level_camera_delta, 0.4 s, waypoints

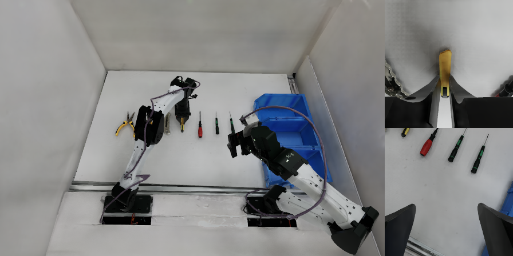R 191 770 382, -37 55 75, 90 0 44, 89. L -48 958 587, -4 100 6, 100 4 6, 14. Camera 972, 1 87 50, 100 -1 0

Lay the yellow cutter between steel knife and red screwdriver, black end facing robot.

R500500500500500500501 L500497505503498501496
